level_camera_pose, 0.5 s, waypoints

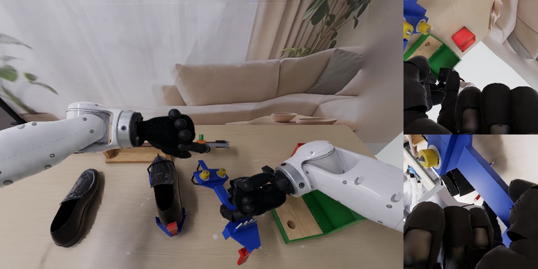R 73 470 183, -37 93 -1, 89 35 29, 25, tips -10 -130 202, 8 -164 201, -4 -124 119, -5 -129 104, 21 -117 96. L -18 346 280, 43 90 3, 89 -43 16, 32, tips -20 138 203, 2 171 194, -4 128 108, 4 136 94, 15 128 80. Camera 622, -1 72 70, 100 1 0
R518618296463593499589535529025t500500500i500500500m500500500r500500500l500500500 L496586320543590503589457516032t500500500i500500500m500500500r500500500l500500500

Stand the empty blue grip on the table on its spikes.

R515609298437577491576564509000t500499500i500499500 L495577319571569513564429528036t501501500
